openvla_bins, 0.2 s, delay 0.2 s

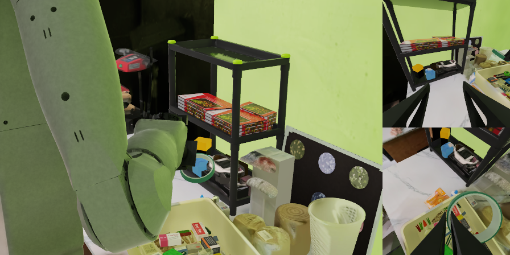R -27 99 1262, 13 43 89, 99 2 -16, 8. L -238 -17 1487, 99 6 12, 9 33 -94, 58. Camera 743, 0 -94 -34

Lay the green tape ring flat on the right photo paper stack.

130 112 151 128 116 117 0 128 128 128 128 128 128 163
